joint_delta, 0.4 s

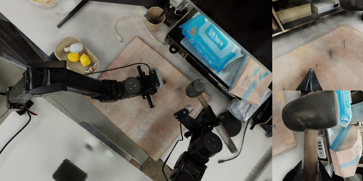R joints 2 77 41 8 -11 -76, 407 -252 144, 83 24 -51, 55 -21 81, 20. L joints -46 125 62 40 -12 -4, 409 -70 38, 76 -50 -41, -55 -83 0, 1. Camera 180 -122 1022, 14 11 -98, 64 -77 0

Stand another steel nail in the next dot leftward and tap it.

R500500500500500500480 L498506512495497500499
